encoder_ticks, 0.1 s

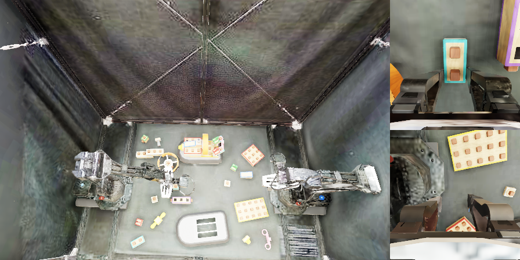R joints -2 -45 45 0 89 88, 2 -335 198, 0 0 -100, -1 100 0, 40. L joints 7 3 42 -1 39 6, 29 168 20, 0 -8 -100, -100 -1 0, 31. Camera -219 19 1228, 44 2 -90, 3 -100 0
2031,1531,2561,2045,3061,3054,40,2123,2087,2531,2037,2491,2114,31

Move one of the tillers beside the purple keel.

2031,1531,2561,2045,3061,3054,41,2123,2085,2528,2037,2497,2114,46
